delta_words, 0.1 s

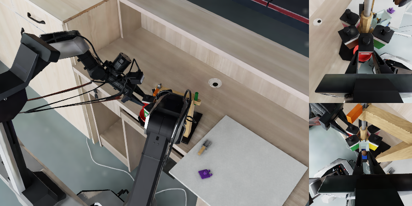R 37 896 733, -17 57 80, 98 0 21, 14. L -44 943 837, 76 60 -23, -29 0 -96, 34. Camera 1073, 0 75 66, 100 0 0

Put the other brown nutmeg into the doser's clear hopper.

R left 3 down 2 away 10 tipaway 0 close 7 L right 0 close 34
